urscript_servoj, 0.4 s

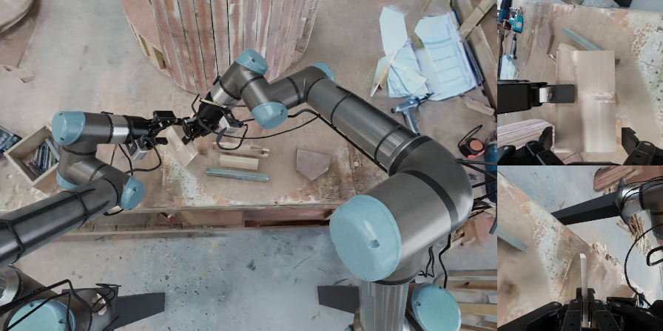R joints 117 -56 80 -114 -45 0, 479 147 176, -32 63 -71, -31 64 71, 8. L joints 61 -77 128 -180 -113 -64, 515 191 160, 32 -63 -71, -31 64 -71, 88. Camera 78 0 985, 36 -3 -93, -4 -100 2
servoj([2.0335, -0.9796, 1.3988, -1.9892, -0.7902, 0.0055]) # right
rq_move(232) # right
servoj([1.0563, -1.3472, 2.2307, -3.1459, -1.9772, -1.1125]) # left
rq_move(0) # left

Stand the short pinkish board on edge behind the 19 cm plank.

servoj([2.0304, -0.9836, 1.3945, -1.9748, -0.8149, -0.0366]) # right
rq_move(254) # right
servoj([1.0985, -1.4726, 2.2447, -3.0209, -2.0045, -1.0769]) # left
